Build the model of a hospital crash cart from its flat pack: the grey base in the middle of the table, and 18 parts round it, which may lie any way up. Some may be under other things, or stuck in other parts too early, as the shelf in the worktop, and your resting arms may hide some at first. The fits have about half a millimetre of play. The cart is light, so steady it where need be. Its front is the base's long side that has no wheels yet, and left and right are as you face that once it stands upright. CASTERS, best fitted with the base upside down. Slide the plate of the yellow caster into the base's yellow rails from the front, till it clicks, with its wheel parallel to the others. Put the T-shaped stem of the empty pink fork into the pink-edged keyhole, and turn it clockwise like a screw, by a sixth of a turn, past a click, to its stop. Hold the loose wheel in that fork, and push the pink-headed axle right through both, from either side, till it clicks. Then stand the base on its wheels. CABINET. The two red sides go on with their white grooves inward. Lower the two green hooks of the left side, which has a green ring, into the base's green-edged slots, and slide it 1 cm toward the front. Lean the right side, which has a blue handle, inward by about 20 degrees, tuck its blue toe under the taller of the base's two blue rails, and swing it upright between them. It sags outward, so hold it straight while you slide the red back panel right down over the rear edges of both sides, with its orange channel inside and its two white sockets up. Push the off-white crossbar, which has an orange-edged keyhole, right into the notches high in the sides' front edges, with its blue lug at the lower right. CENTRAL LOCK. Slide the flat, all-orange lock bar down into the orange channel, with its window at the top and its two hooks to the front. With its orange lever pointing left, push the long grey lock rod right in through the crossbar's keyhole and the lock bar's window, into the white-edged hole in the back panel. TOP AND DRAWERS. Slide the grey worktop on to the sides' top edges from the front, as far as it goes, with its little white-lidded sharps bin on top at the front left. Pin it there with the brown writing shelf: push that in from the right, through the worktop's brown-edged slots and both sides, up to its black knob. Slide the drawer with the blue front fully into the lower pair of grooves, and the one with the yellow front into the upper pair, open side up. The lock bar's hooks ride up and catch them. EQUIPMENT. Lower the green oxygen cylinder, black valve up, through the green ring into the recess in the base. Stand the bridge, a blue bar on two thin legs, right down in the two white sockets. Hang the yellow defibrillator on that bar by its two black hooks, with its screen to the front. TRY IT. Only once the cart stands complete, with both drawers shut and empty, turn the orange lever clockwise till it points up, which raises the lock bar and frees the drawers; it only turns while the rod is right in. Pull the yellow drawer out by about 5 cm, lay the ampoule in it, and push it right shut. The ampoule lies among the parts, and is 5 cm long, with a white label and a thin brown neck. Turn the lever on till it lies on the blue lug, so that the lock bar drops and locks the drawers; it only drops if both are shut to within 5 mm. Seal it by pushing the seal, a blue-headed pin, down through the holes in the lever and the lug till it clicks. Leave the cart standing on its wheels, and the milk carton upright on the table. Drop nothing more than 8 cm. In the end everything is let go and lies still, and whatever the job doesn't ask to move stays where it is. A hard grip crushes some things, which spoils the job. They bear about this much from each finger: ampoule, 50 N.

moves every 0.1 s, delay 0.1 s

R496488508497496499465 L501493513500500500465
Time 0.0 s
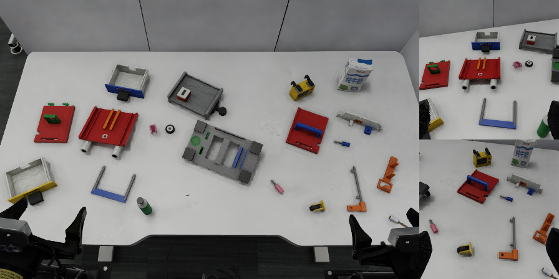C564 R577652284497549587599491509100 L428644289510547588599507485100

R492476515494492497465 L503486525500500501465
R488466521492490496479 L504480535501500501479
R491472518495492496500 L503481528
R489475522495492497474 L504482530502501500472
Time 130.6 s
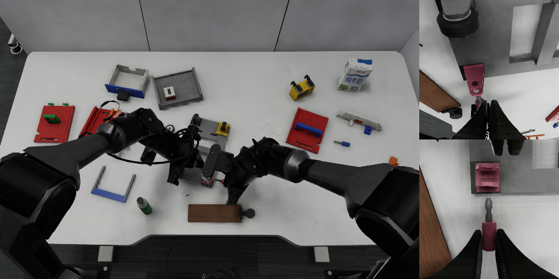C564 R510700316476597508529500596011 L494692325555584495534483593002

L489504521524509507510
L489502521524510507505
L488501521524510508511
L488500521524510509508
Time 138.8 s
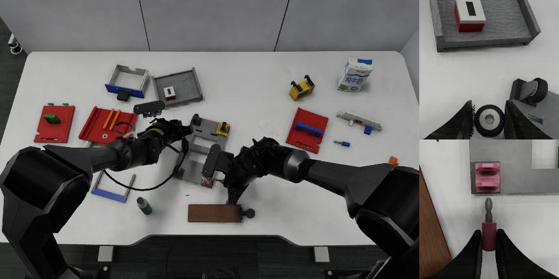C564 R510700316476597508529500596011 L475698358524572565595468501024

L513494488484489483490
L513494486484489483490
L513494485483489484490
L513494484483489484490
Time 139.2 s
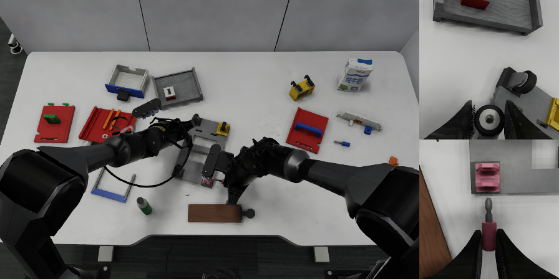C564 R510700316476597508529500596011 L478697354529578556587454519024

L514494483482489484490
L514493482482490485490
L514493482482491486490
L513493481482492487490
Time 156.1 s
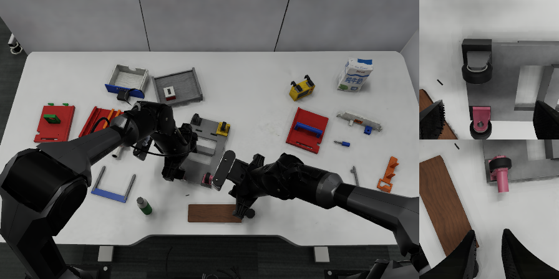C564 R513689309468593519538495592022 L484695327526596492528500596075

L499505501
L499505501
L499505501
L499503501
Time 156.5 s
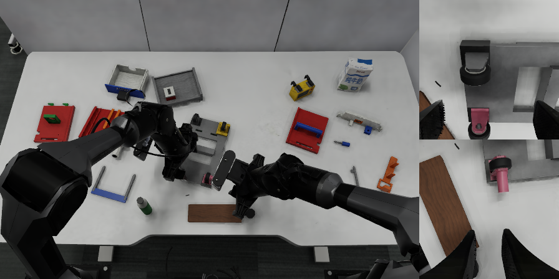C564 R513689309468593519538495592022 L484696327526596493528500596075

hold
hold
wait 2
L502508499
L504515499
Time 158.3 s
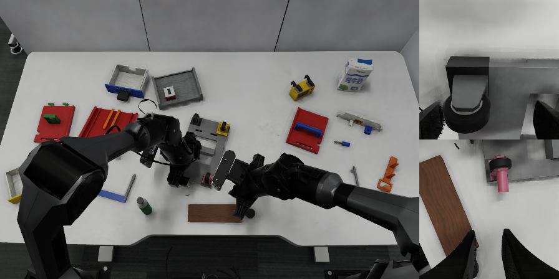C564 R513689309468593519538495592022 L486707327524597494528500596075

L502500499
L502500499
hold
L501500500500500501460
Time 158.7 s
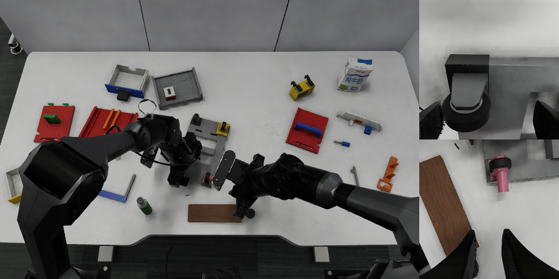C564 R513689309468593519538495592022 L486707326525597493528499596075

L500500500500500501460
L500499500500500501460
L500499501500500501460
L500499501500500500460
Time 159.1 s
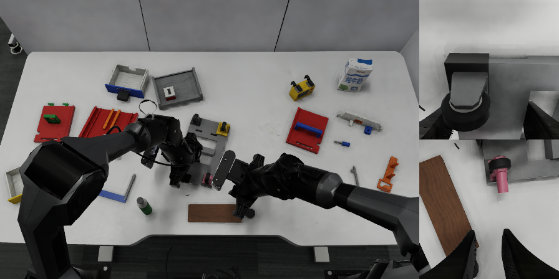C564 R513689309468593519538495592022 L487707326525597493528500596057

L500499502500500500460
L500499502
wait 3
L500493501
L500486501
L501477501
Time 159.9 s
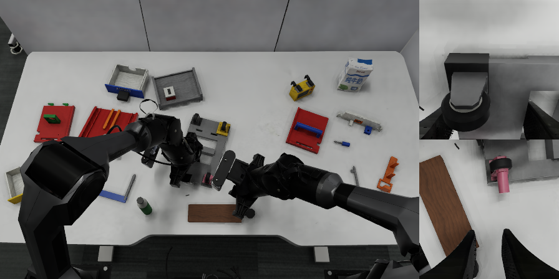C564 R513689309468593519538495592022 L487707326524597493528500596057

L502470502502500499490
L508460509506500495490
L513454514509500492490
L518451518511501490490
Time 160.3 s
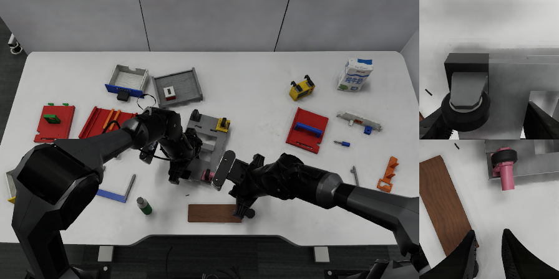C564 R513689309468593519538495592022 L487700327524597494528499596057

L520450519512501489490
L521452518512501488490
L521451516512501488490
L521450516513501487490
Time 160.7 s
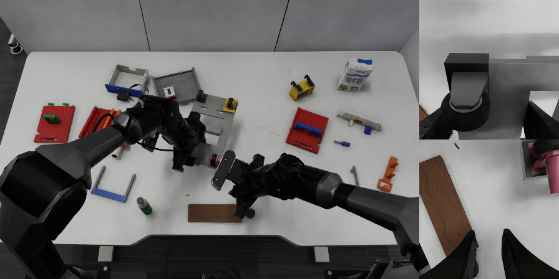C564 R513689309468593519538495592022 L492688333533594504527487595057

L521449515513502488490
L520446515514502487490
L519444515515502487490
L519443514515501487490
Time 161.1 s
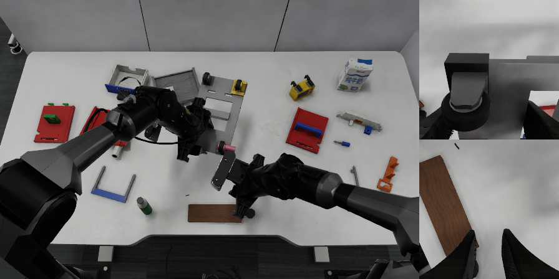C564 R513689309468593519538495592022 L497676337542590512526475593057

L518441513516501486490
L517439511516501486490
L516438510517501486490
L512450508513501489490
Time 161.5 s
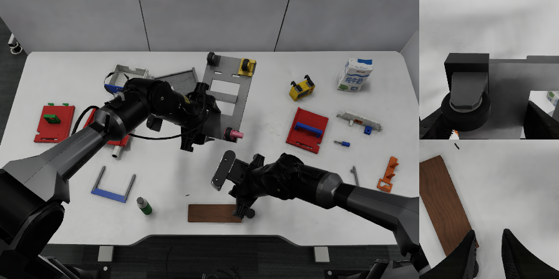C564 R513689309468593519538495592022 L500665340550584520524464590057

R500498501497504502500 L510449505513501488490
R500496501495508504500 L509446501514502487490
R499495500493511505500 L510439500516502485490
R500495501494510504500 L508448501514501488490
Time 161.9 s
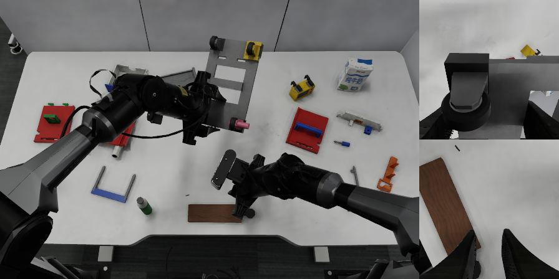C564 R513688309467593518541497591022 L504652340559576528521452585057

R500495501493511503500 L505449496513501488490
R499493502492512504500 L503447491513501487490
R498491502491513505500 L502441487515501485490
R498492502493510504500 L502453490513501487490
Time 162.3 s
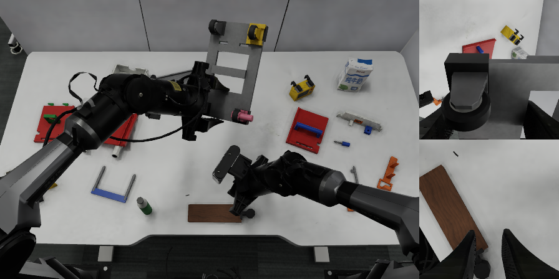C564 R512687308465592515551505586022 L505640339566567534517442580057

R498492502493510505500 L498458484512500487490
R498491502492512505500 L494460477512500486490
R497490502491513506500 L491457471513500485490
R496488502490514506505 L486464467512499484490
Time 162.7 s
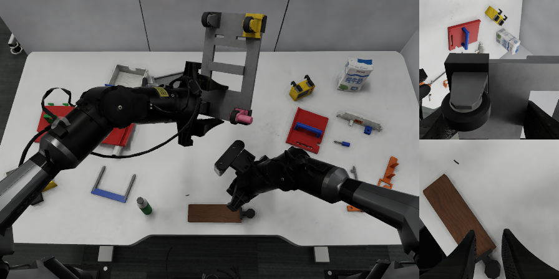C564 R512685308462592513560513579022 L504630333574556538511434575057

R495488501490514507505 L482475465511498485490
R495488501490514507500 L478485464509497486490
R495487501490513507500 L476495467508495488490
R495487502490513507500 L474501471507494490490
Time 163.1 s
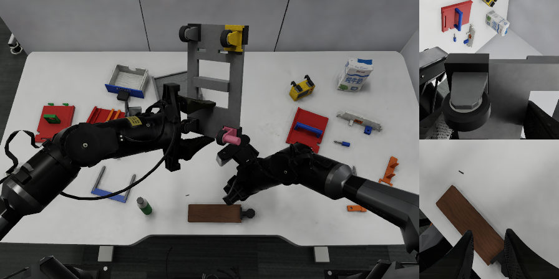C564 R511683308458590510569525568026 L498627320580543542501429570057

R495486502490513507500 L473506473506493491490
R496489502492509505500 L480502483505495493490
R496489502492509505505 L480505485505494494490
R495488502491509506505 L478509485505493495490
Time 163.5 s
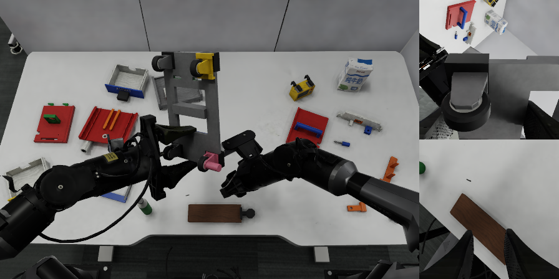C564 R509680308454588507575534556027 L491631312580537547493428569057

R494486501490511507500 L473516483504492495490
R495488501492509506500 L479510488504494496490
R494485502491511507500 L488501495504496497490
R493481502488513509500 L494493501504497498490
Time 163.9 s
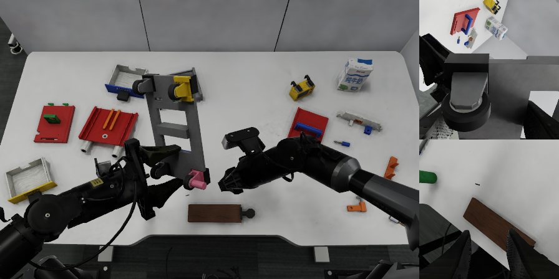C564 R508677308450586505578543545030 L485638306579534551487428568057

R491476503485515511500 L496491502504497498490
R490474503484516512500 L497491501504498498490
R489472503484516513500 L496492501504499498490
R489471502484516513500 L496493501504499499490
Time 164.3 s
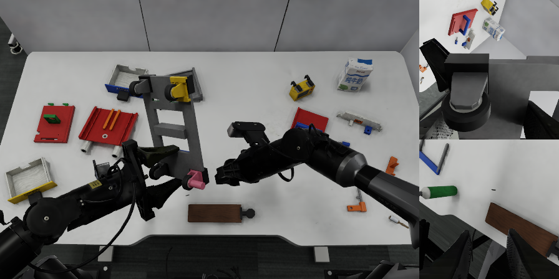C564 R505671310442581503579556525030 L484637306579533552486427567057

R489469503483515513500 L497494501503499499490
R489468503483514514500 L499496500
R490467504483513514500 L499498501
R490465504483513515500
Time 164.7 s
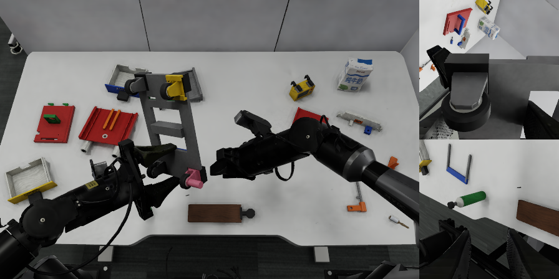C564 R502663311432573501573568501030 L483636306578531554484426565057

R491462504483512515500
R491461504483512516500
R491459504483511516500
R492457505482510517500
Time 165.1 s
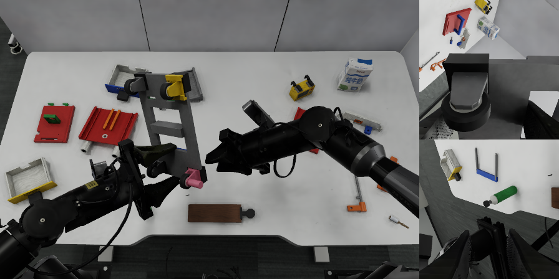C564 R500654312423563500562576481030 L483636306578531554484425565057

R493455505483509518500
R494453505483509518500
R496451505483508518500
R497449505483507519500
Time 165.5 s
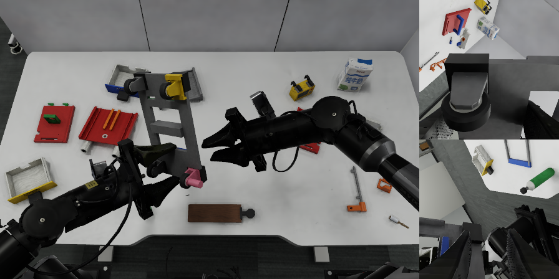C564 R497641314412547500543580457030 L483636307578531554484425565057

R498451505485505518500
R499456504487504517500
R500462503489503514500
R500472501493501510500
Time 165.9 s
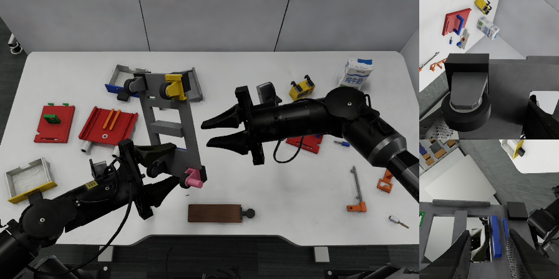C564 R497628316405532501525577442030 L483636307578531554484425565057

R495480500496500507500
R491486499498500506500
R488488499498499505500
R488491501498500504500
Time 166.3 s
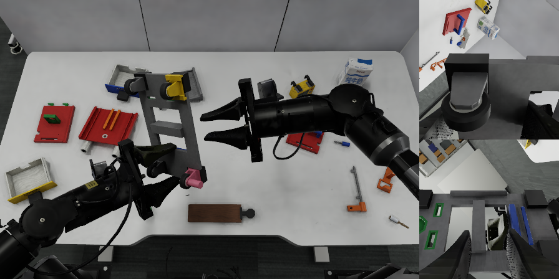C564 R495623316403526501519576438030 L483636306578531554484425565057

R488493502498500504500
R489495503498500503500
R488495503498500503500
R489495503499500503500
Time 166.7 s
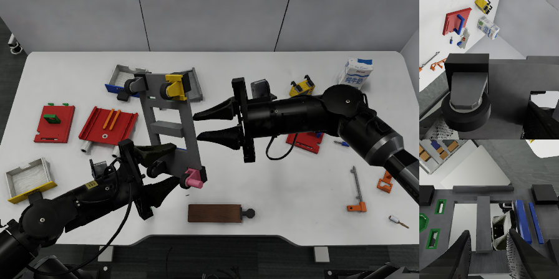C564 R492622316403524501518575437030 L483636306578531554484425565057

R492495503
R495496503
R497497503
R497497503
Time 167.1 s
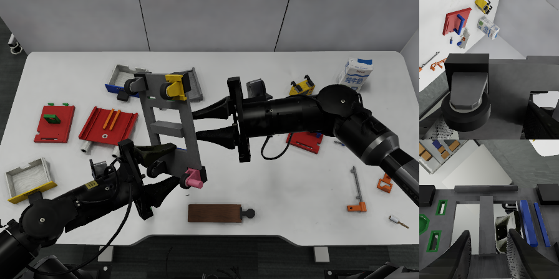C564 R491622316403523501517575436030 L483636306578531554484425565057

R497497503
R497497502
R498498501
R499498500
hold
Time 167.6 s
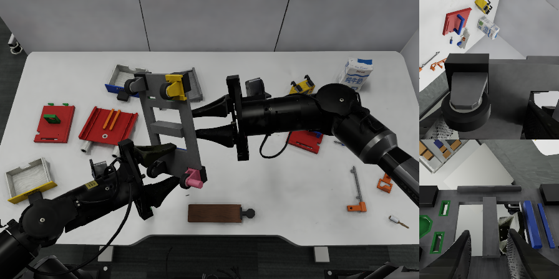C564 R490621317402522501516575436030 L483636306578531554484425565057

hold
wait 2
R493502499499500501500
R487504499
R484506500498500501500
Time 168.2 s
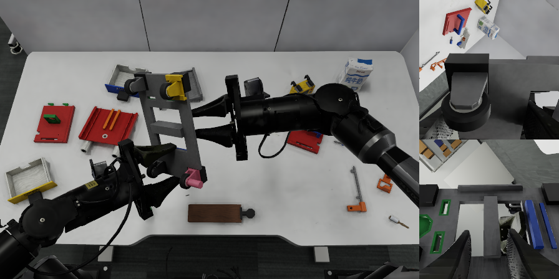C564 R489621317402521501515575436030 L483636306578531554484425565057

R489505502
R491503503
R491501502
R491501502
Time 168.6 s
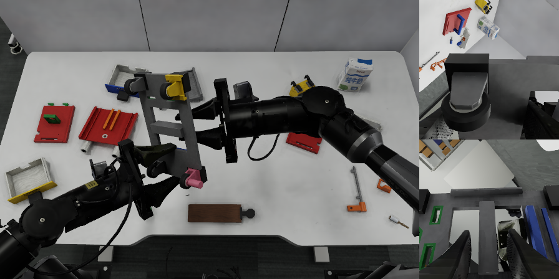C564 R485623316402520500515574435030 L483636306578531554484425565057

R491502502
R491502503
R491502502
R494501502
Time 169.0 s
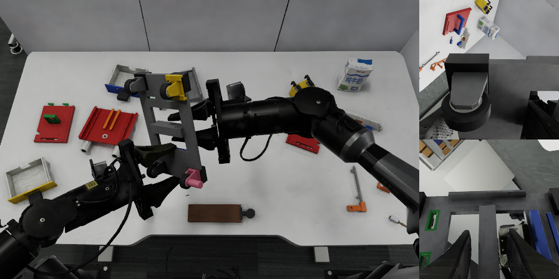C564 R482623316402520500515574435030 L483636306578531554484425565057

R497501502
R499500502
R500500502
R500500502
R500500502
hold
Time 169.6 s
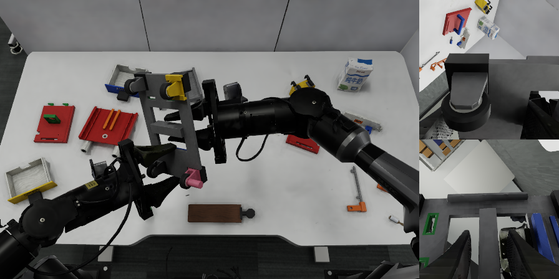C564 R481623317402520500515574435030 L483636306578531554484425565057

R500500501501500500470
R500500500500500500470
R500500500500500500484
R500500500500500500485
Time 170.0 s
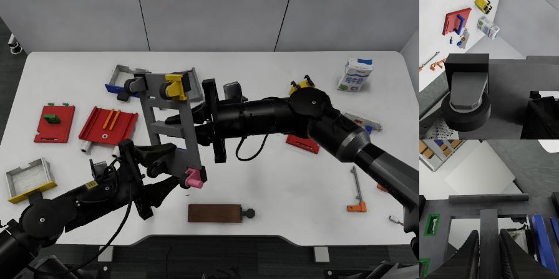C564 R481623317402520501515574435016 L483636306578531554484425565057

R500500500500500500485
R500500500500500500485
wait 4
L500500500500500500519
L500500500500500500519
L500500500500500500517
L500503499
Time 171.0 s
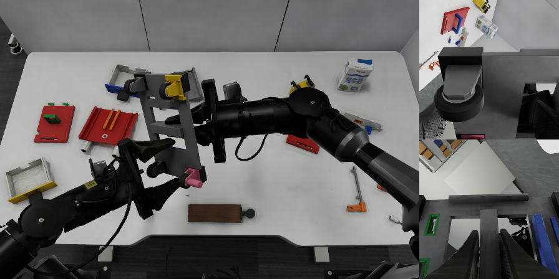C564 R480624317402521501515574434016 L483635307579530554484425564074

R501497499 L500504499
R501497499 L500504500
R501497499 L500504500
R501497499 L493499497
R501497499 L486495495499500499500
R502511505504501496490 L483493491
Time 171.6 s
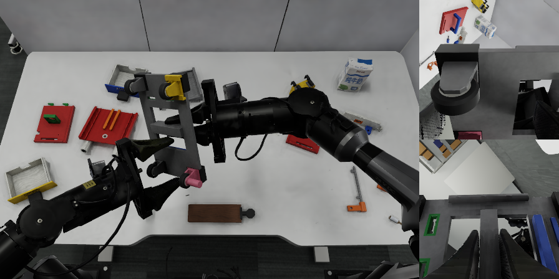C564 R480624317402521501515574434016 L482634307578529555483425564075

R503526512507503491490 L483492487501502500500
R504532515507504489490 L487492487
R505539520508506486490 L491487489505502502500
R507544522508506484490 L495480491509503503500
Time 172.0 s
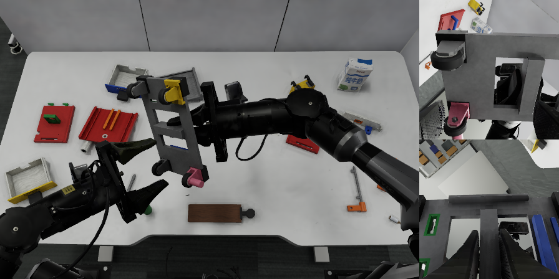C564 R481630319404528504520577439016 L476631304578528556481424563075

R507540521508506486490 L496479493510502503500
R509541522509505485490 L500472497514502503500
R511542523510505485490 L503467499517502503500
R510536520509504486490 L504469501516502502500
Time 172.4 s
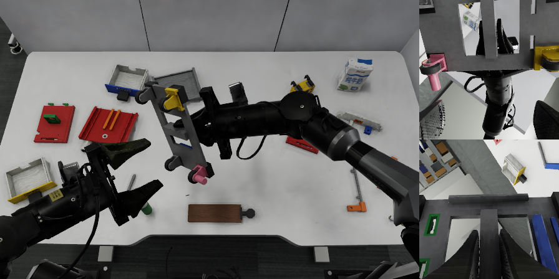C564 R483641325410541511529579446016 L475624302579523557484418555075

R512536521509504486490 L505464503517501501500
R513537522510504485490 L506460503519501500500
R513533521510504487490 L507462504517500499500
R514533522511504487490 L506462504517499499500
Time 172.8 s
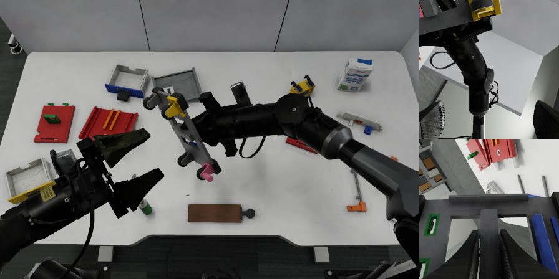C564 R486650329416551517538579452016 L477613301581513558485410541075

R515532522511503486490 L507461504516499498500
R515530521511503487490 L507462503515499497500
R518532523513502485490 L505475504510499498500
R520534526515502483490 L503489504505499500500
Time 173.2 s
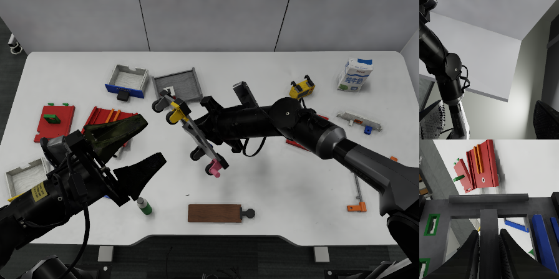C564 R490660335424561525549578461016 L479599301581498559481405523075

R522535529517501481490 L502498504502499502500
R523535530518500481490 L502500503
R523531529519499481490 L503500503
R523528529520498482490 L503500503
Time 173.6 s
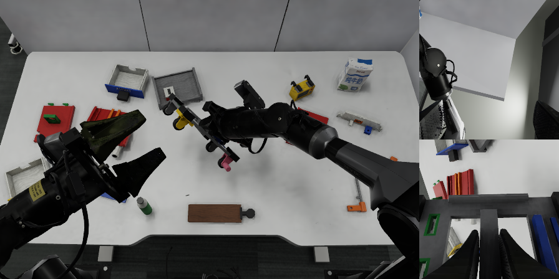C564 R495669341435568533562573472016 L479597301581496559480404520075

R522524528520497482490 L502500503
R521522528521496482490 L501500502
R519519527520496483490
R517516526520495484490
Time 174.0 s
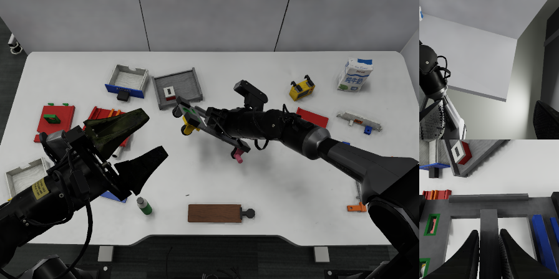C564 R501678348447572545577563491016 L480597302581497559482404520075

R514513524519495486490
R512511522519494487490
R510509521519494488490
R509507520519493488490
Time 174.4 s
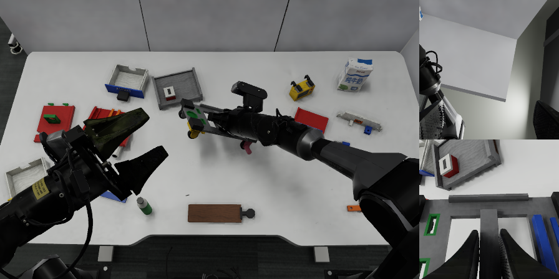C564 R505683354454571553586551507016 L480597302580497559481404520075

R507506519519492488490
R504504518519491489490
R502504516520490489490
R499503515520489490490
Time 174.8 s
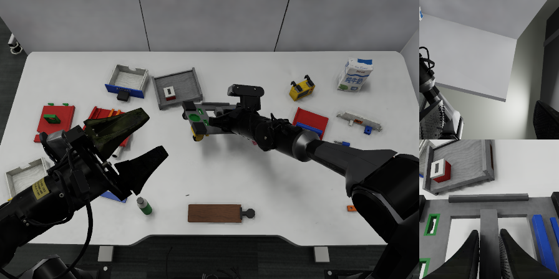C564 R506685358457567560590537523016 L480597302580497559481404520075

R496502513520487490490
R493501512521486491490
R490500509521485491490
R488500507521484492490
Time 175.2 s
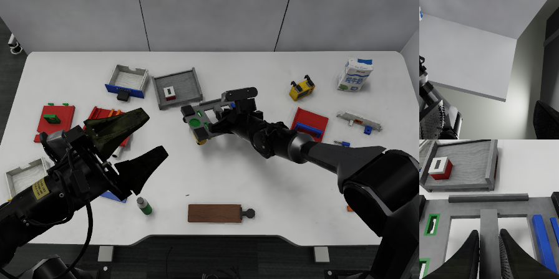C564 R506688361456562565589521540016 L480597302580497559481404520075

R487502504520484493490
R485504502518484494490
R489506501514488497490
R492507501509492499490
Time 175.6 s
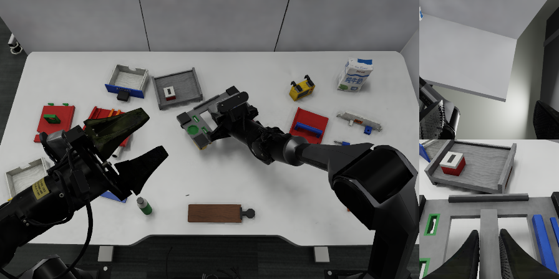C564 R503691362450555567582505557016 L480597302580497559481404520075

R495506502506496501490
R497505503505498502490
R498504503505498502490
R498503503505498502490
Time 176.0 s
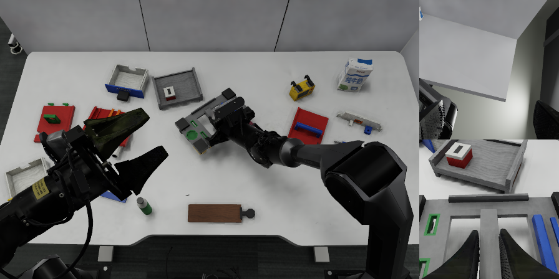C564 R501695361448554566580502560016 L480597302580497559481404520075

R499504502505498502490
R499501502505499502490
R499499502504499502490
R499496503504499502490
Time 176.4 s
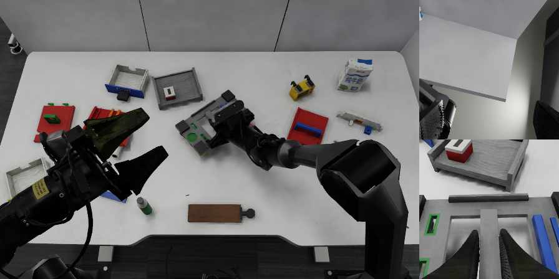C564 R501697361448553567579501561016 L480597302580497559481404520075

R498495503503499502490
R499496503503499502490
R499496503503499502490
R499496503503500502490
